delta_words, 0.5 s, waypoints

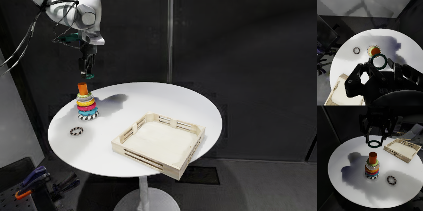R -355 296 868, -25 97 0, 5 1 100, 64. Camera 528, 0 48 88, 100 1 0

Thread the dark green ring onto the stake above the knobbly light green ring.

R left 27 down 11 near 5 cw 2 tipleft 1 close 40
